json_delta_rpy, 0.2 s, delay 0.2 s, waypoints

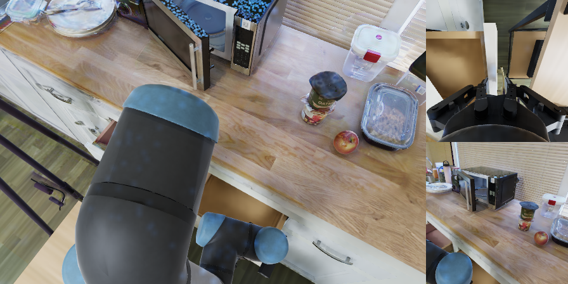R 236 -225 -81, 1 26 -97, -100 0 -2, 39. Camera 81 -239 879, 39 23 -89, 51 -86 0

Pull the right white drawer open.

{"arm": {"position": {"x": -28.4, "y": 0.7, "z": 1.4}, "rotation": {"roll": -0.2, "pitch": 2.1, "yaw": 0.0}}}
